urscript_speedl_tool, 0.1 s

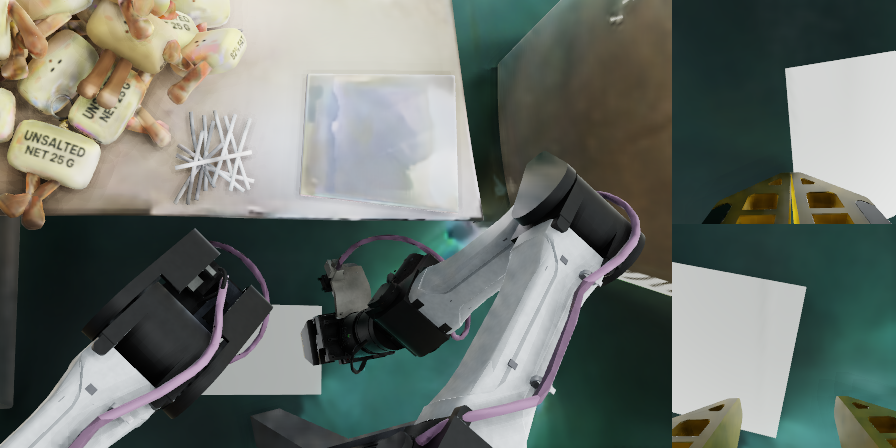R 267 995 8, -14 99 -8, 98 15 15, 47. L 79 1027 5, 33 94 -3, 94 -34 -5, 0. Camera 710, 26 95 17, 96 -26 0

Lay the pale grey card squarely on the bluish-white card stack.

speedl(in_tool([-0.006, -0.004, -0.013, 0.00, 0.00, 0.00]), a=5) # right
rq_move(124) # right
speedl(in_tool([0.000, 0.000, 0.000, 0.00, 0.00, 0.00]), a=5) # left
rq_move(255) # left
